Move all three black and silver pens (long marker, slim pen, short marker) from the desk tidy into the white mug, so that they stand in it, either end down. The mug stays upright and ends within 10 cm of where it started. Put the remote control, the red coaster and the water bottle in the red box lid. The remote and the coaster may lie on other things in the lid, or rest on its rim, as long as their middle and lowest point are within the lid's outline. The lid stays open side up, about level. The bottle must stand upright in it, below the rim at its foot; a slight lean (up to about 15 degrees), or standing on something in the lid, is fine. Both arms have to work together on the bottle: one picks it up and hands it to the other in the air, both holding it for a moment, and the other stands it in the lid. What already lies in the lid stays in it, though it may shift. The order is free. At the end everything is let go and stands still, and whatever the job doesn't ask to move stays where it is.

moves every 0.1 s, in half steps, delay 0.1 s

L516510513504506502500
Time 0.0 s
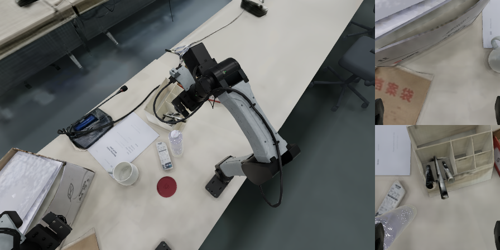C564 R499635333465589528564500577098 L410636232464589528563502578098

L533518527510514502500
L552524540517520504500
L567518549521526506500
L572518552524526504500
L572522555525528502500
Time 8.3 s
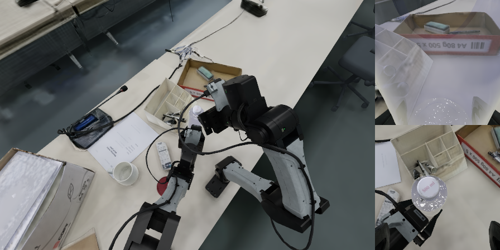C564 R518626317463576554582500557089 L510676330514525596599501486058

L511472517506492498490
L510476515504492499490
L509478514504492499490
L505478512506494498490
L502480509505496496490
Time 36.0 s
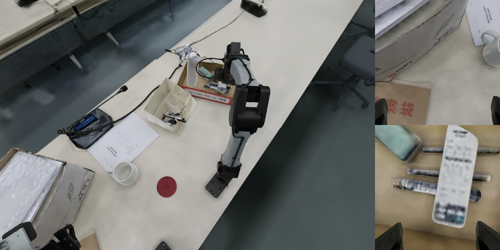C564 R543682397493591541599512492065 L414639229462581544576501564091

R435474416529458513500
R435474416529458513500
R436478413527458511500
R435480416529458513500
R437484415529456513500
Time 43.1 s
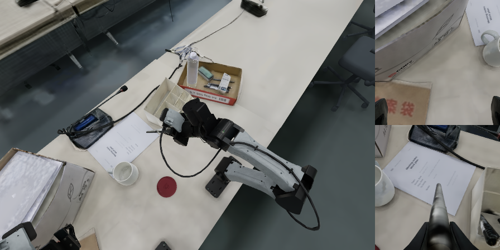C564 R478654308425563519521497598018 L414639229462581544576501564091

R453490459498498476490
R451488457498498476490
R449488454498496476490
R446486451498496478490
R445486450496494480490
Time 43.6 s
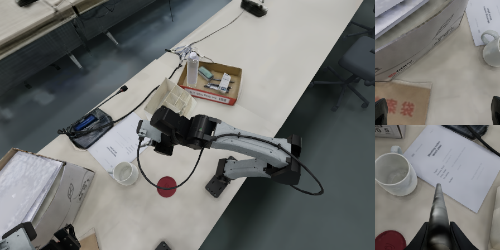C564 R468653297437577510512497599018 L414639229462581544576501564091

R447488448495494478490
R449488451496494480490
R463490465497496487490
R470492473498496491490
R475492476498496491490
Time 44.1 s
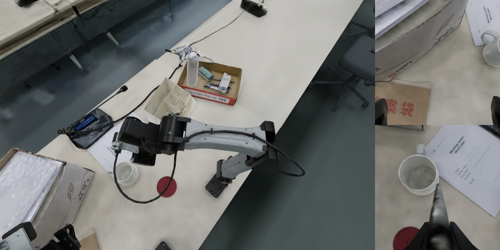C564 R458651286449586504505498600018 L414639229462581544576501564091

R474494475497496490490
R478498477497496490490
R481498480498496491490
R484498484498496494490
R486498486499496496490
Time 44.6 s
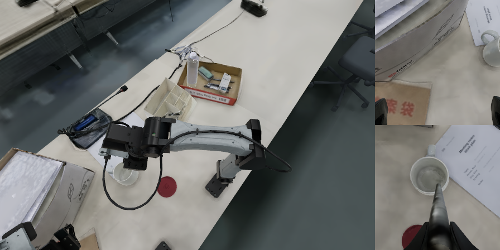C564 R453650281455589501501500600018 L414639229462581544576501564091

R488500486499498496490
R487500485498496494490
R488502486498498494490
R491502492
R496502495
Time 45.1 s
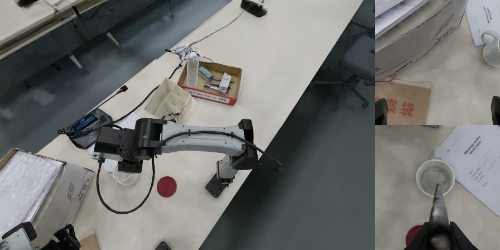C564 R451650279458591500500500600018 L414639229462581544576501564091

hold
hold
hold
hold
hold
hold
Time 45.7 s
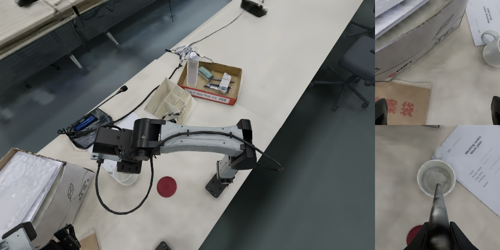C564 R451650278458591500500500600018 L414639229462581544576501564091

hold
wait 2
R489528499
R480556498
R477576498
R486598499501498492490
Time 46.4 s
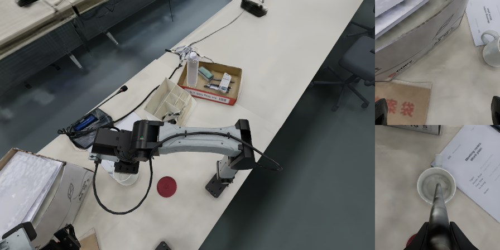C564 R447654278456590500500500600018 L414639229462581544576501564091

R485600497499498493490
R490590498499498493490
R493586498501498492490
R492582496501498494490
R497564497501498494490
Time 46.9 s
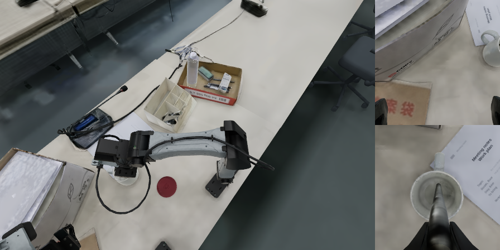C564 R442668278456590500500500600018 L414639229462581544576501565091

R507548496501498492490
R509528498
R507522496
R507522496
R507520496
R507522496500498497514
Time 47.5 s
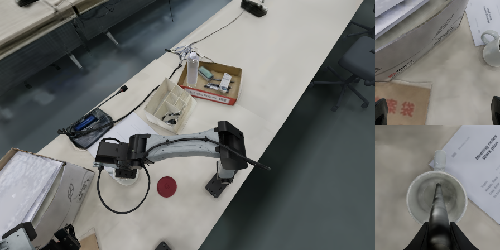C564 R442672278457590500500500600018 L414639229462581544576501565091

R509518498500498497513
R507512499500498497511
R502502499
hold
hold
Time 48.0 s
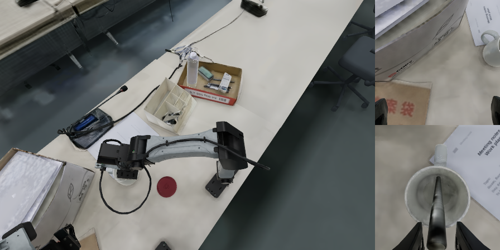C564 R443674278459591500500500600030 L414639229462581544576501565091

R513462500
R524424501
R534410519502504512500
R531400537503508529500
R548414554504512530500
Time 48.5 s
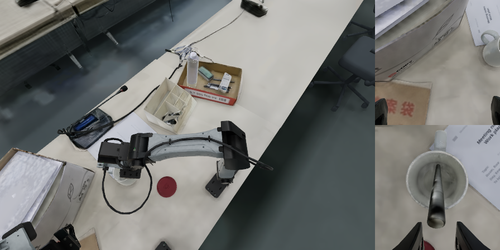C564 R448667279459591500500500600030 L414639229462581544576501565091

R559450568505516525500
R560480572505516522500
R561494574507516520500
R562496571507514520500
R562496568506514523500
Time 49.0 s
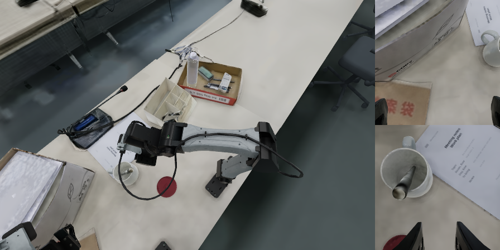C564 R459663291447585507510498599030 L414639229462581544576501565091

R561498567506512523500
R561506564505512522500
R560508562507512520500
R559512558507510520500
R557516556505510522508
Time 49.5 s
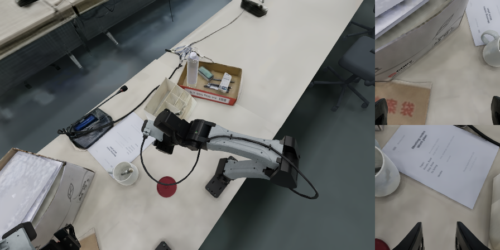C564 R471666306436575518523496597030 L414639229462581544576501565091

R556518555505508522508
R555522550504508520500
R552524547505506522505
R551526546505506522505
R550528544505506522500
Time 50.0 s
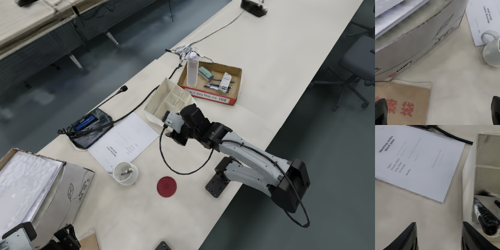C564 R484673321429563530536496593042 L414639229462581544576501565091

R546528543505506522505
R539528538505504522505
R533524530504502520500
R526522522501500517500
R516512510499498511500
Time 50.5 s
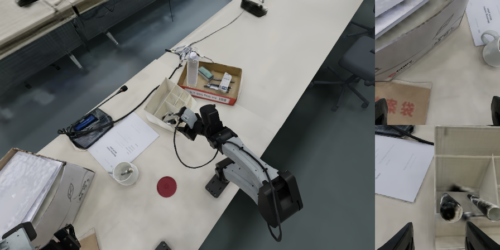C564 R492678331424552539544497590047 L414639229462581544576501565091

R501516504498498510500
R492514506501500510500
R494518508499504508500
R497522505495506507500
R497518505495506507500
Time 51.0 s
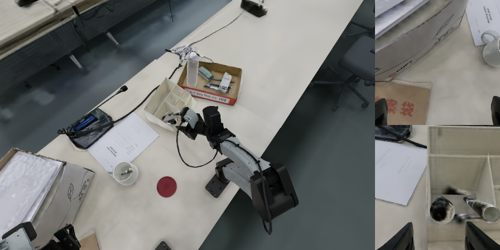C564 R492683334421546540544497590047 L414639229462581544576501565091

R497516505495506507500
R498516507494506505500
R498516507494508505500
R499510506495506504500
R501508502494506502500
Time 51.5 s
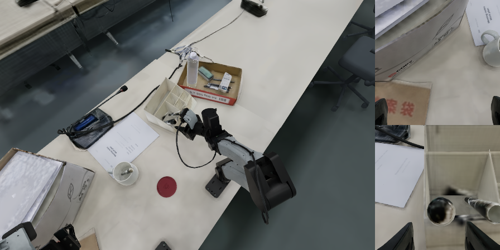C564 R490685335420544541545499589047 L414639229462581544576501565091

R503504503496506501500
R503500503498506501500
R504500505
R504500505
R503498503
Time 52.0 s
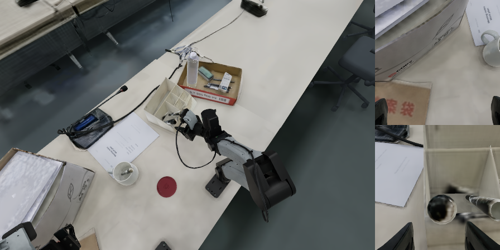C564 R490686335420544542546500589047 L414639229462581544576501565091

hold
hold
R498496501
R498496501
hold
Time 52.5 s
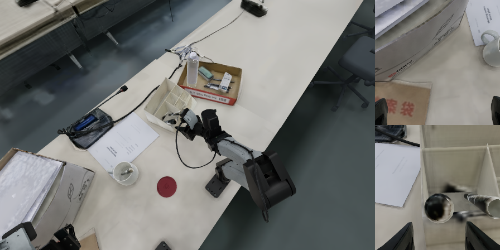C564 R490686335421544543548501588047 L414639229462581544576501565091

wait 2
R480496514501500502500
R462494529505500503500
R459514529497502500500
R465526527495504497500
R478510524497506500500
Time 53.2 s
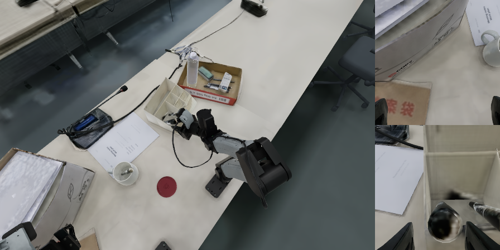C564 R485689337420544541546500589047 L414639229462581544576501565091

R488498520
R493488519
R493486516
R492488515
R492488515
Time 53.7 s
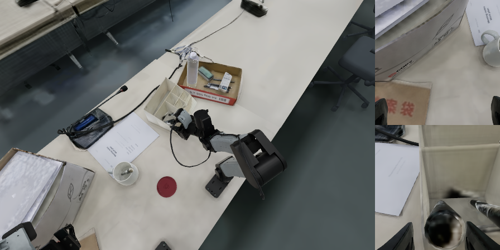C564 R484690338421544543548501588047 L414639229462581544576501565091

R492490512503500500460
R495492507502500499460
R497496503500500500474
R500500500500500500474
R502502499500500500474
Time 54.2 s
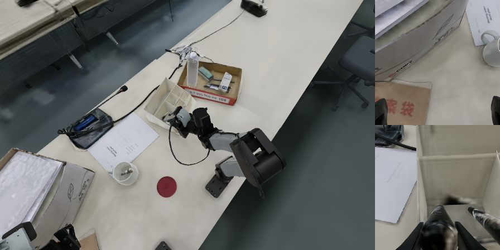C564 R483689339421543543548501588027 L414639229462581544576501565091

R505468496
R511434494
R515382496
R516350500511500507490
R511342494512498505490
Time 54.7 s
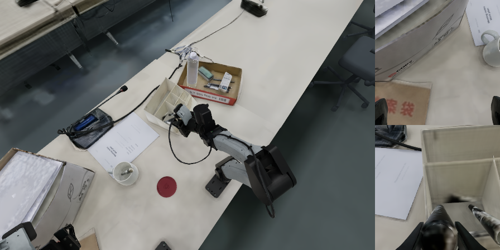C564 R485680337423548541549504587027 L414639229462581544576501565091

R507348489511494504490
R477392475506488498490
R452430464504484492490
R439462455500484487490
R440478459497488484490
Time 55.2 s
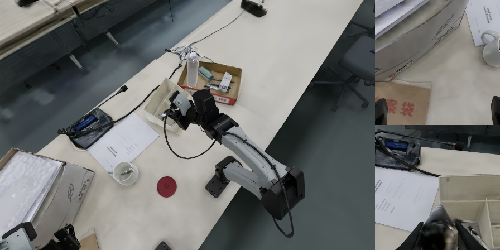C564 R481655331420548536542501591027 L414639229462581544576501565091

R439482465496490483490
R441480466496492483490
R439480465496492483490
R441482461496492483490
R441484458496492483490
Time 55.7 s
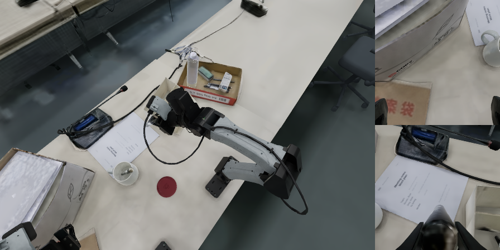C564 R466652319425562522529501596027 L414639229462581544576501565091

R443488454494492484490
R445490450494490484490
R447494448494490484490
R448498444494490484490
R453500440494490484490
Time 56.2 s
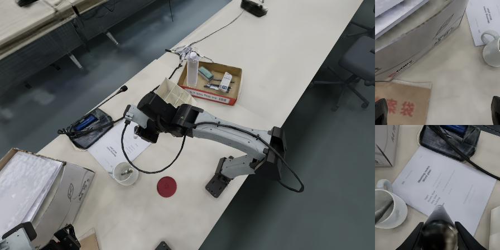C564 R453651306432572511518502598027 L414639229462581544576501565091

R454504439494490484490
R458506436494490484490
R459508435494490484490
R462510433493490485490
R474506459495494491490
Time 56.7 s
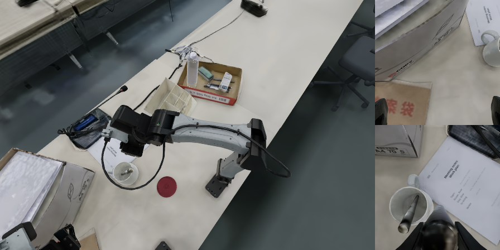C564 R445652292440580501508504600027 L414639229462581544576501565091

R479508465495496491490
R482506466497496490490
R478508461497494490490
R482510466496494493490
R485508476496496493490
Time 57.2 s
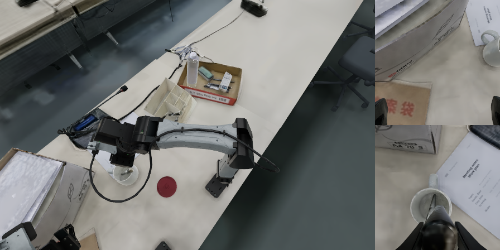C564 R440653282446584495502507600027 L414639229462581544576501565091

R489506481498498494490
R489504481498498494490
R492506484498498494490
R491506486
R494506487498498494490
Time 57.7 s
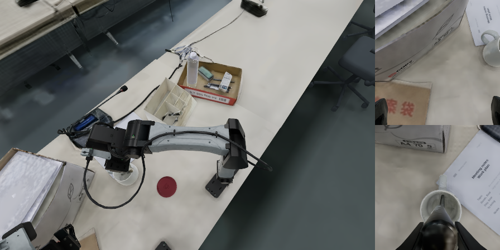C564 R438654279449586493500508600027 L414639229462581544576501565091

R493506485498496494490
R494506489
R498506494
R500504497
R500504497
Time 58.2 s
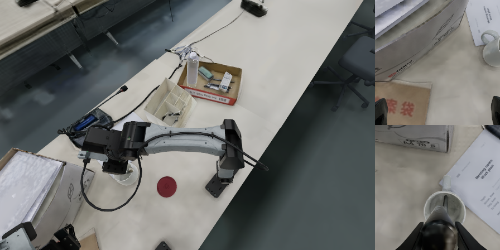C564 R437654277450586493499508600027 L414639229462581544576501565091

R500504497
R500504497
R500504497
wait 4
R496530495
R492560494500500497490
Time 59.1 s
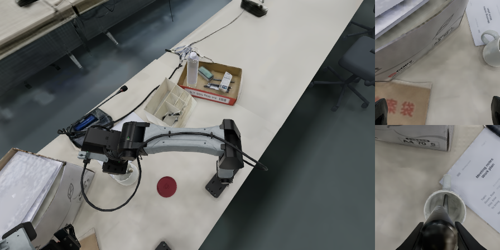C564 R437654277450586492499508600027 L414639229462581544576501565091

R496580495499500493490
R506598495500500487490
R503604495499502490490
R506594495499502490490
R509590495500502487490
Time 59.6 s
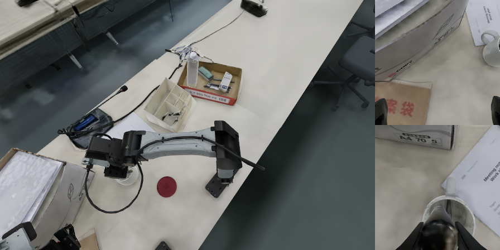C564 R434669275451587491498509600027 L414639229462581544576501565091

R506586498501502489490
R507566499501502492490
R513548503501502492490
R512528505
R509520505
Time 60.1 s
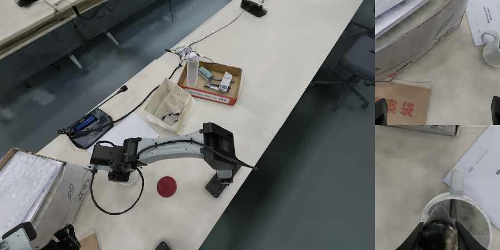C564 R434677274454589491498509600027 L414639229462581544576501565091

R511522504
R511522504
R509516505500502497514
R505506503502502499514
R503502503500502500512
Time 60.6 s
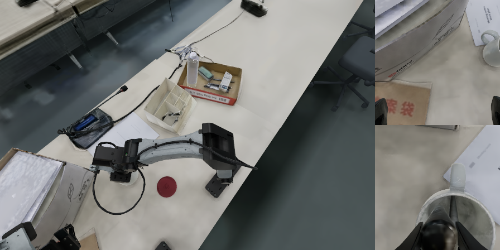C564 R435680274456589491499509600039 L414639229462581544576501565091

hold
hold
hold
R511458501
R521420501
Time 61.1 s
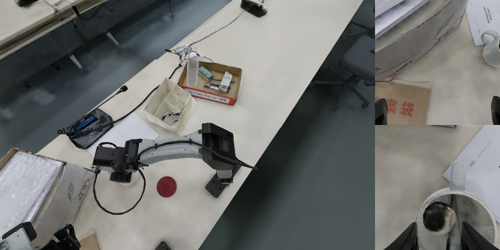C564 R436681274457590491499510600039 L414639229462581544576501565091

R533396517501502507500
R525374534502504524500
R537396550505508527500
R547430565506510523500
R558468569508510516500
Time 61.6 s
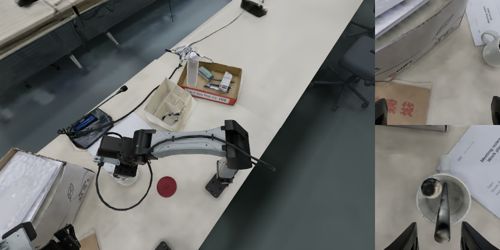C564 R445665280451587494504509599039 L414639229462581544576501565091

R558488569510508515500
R559494568510508515500
R558492566508508516500
R558496564508506516500
R558502564508506516500
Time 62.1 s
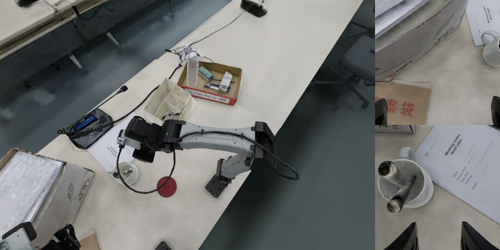C564 R456665295442581504514505599039 L414639229462581544576501565091

R557506559508504516500
R557508556508504516500
R556512555507502515500
R555512553507502515500
R552514550507500515500
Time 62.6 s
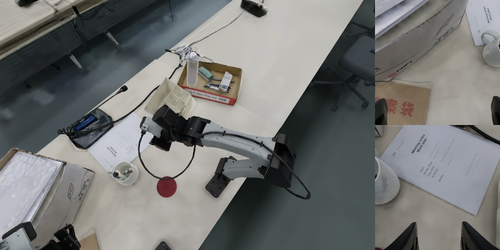C564 R468668309435575514524502597039 L414639229462581544576501565091

R552514547508500516500
R552514547508498516500
R551514549507498515500
R550514547507498515500
R547514544507498518500
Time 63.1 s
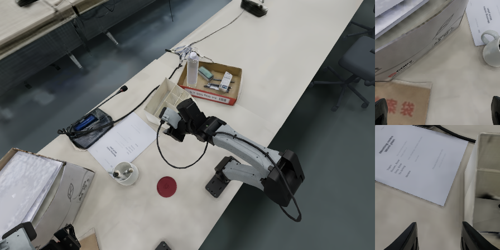C564 R481673324430567525534501594039 L414639229462581544576501565091

R547514544508496519500
R547512544508496519500
R545514541508496516500
R545518541506496516500
R540522539506496516500
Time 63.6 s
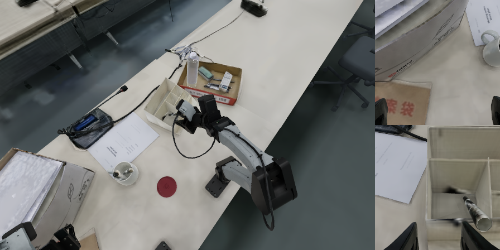C564 R493677338425557535542500591039 L414639229462581544576501565091

R534518534506496516500
R525514521503494513500
R510516515503494513500
R496520511505494512500
R492526506501496510500
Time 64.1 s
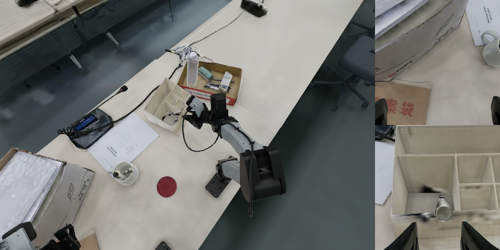C564 R498680346422549540545498589039 L414639229462581544576501565091

R495524504496498508500
R495520504495500507500
R495516504495500507500
R497514500494500505500
R496514498494500505500
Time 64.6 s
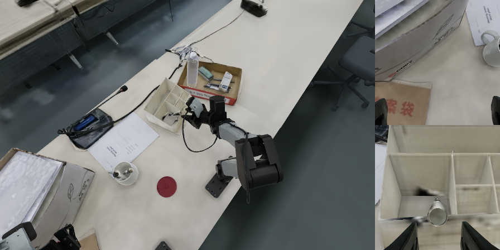C564 R497684348421545541545498589039 L414639229462581544576501565091

R493514501497500505500
R493514501497500505500
R495514497494500502500
R495510494494500502500
R496504495
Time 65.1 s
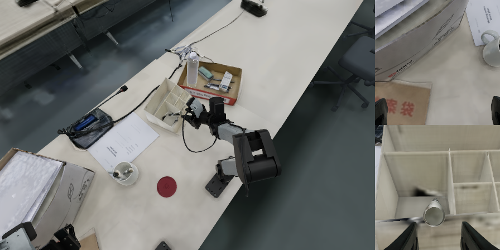C564 R497686349420543542547499588039 L414639229462581544576501565091

R496506495
R496504495
R497504497
R497504497
R499504498
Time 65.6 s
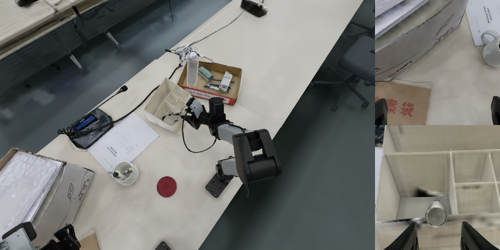C564 R496686349420543542547500588039 L414639229462581544576501565091

hold
hold
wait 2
R484508508
R467514517
R461524519499504498500
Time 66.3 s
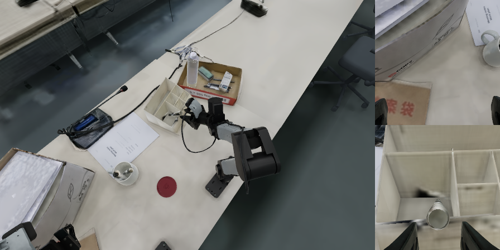C564 R493688349419543540545501589039 L414639229462581544576501565092

R465522524499508498500
R480512522499508498500
R495504519499508498500
R500490518503506500500
R500484518504504502500
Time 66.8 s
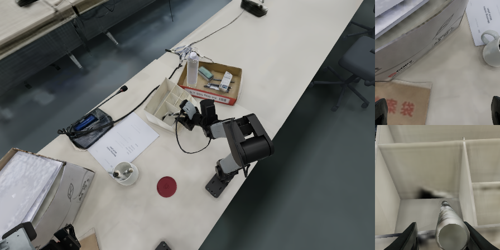C564 R489693350421545540546503589039 L414639229462581544576501565092

R498484517504504502500
R498484517506502501500
R497484515506502501460
R497486513506502501460
R498492507504500502481
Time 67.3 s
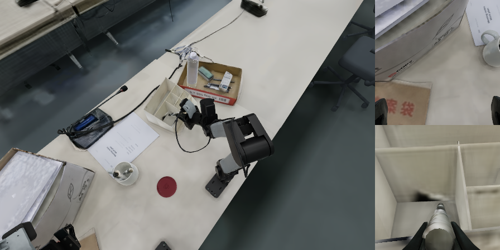C564 R489692351421545542548502588020 L414639229462581544576501565092

R498494504501500502481
R498496501501500502481
R503464497
R511432494
R515380496505500503490
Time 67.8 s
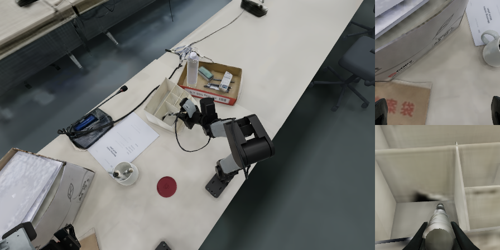C564 R490689350422548540548505588020 L414639229462581544576501565092

R516348500512498505490
R513346494513496503490
R508354485511494501490
R485394466509486492490
R463430453507480486490
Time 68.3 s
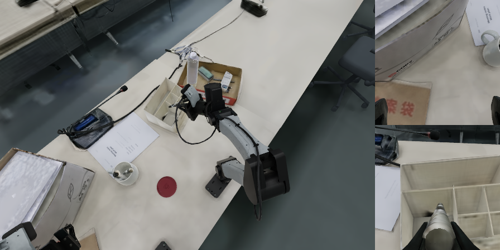C564 R492661347422548540548504588020 L414639229462581544576501565092

R451458444505476481490
R448472444505478478490
R448472447506480476490
R449478449505480475490
R449484451504482473490
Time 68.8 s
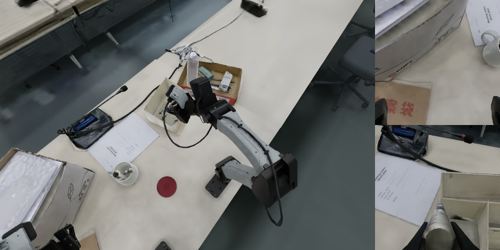C564 R480654333423559524530501595020 L414639229462581544576501565092

R449488451504482473490
R449488451502482475490
R449490451502482475490
R448494453501482473490
R448496450500484474490
